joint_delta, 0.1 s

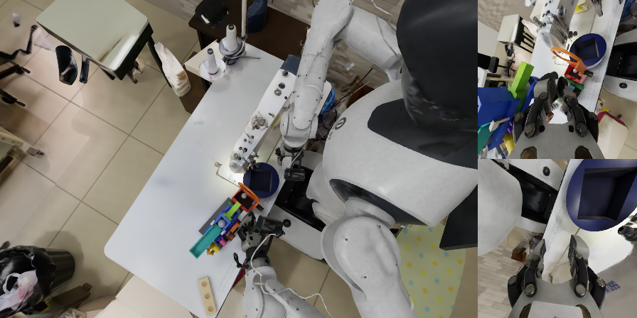R joints 3 -73 -24 -118 -15 -8 60, 176 28 129, -16 20 -97, 91 41 -7, 45. L joints -7 49 33 -136 93 -33 30, 207 296 258, 53 -65 -54, -83 -28 -48, 0. Camera 237 308 1017, 12 -21 -97, -87 -50 0

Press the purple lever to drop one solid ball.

R500500500500500500500501 L494486538498511522482500
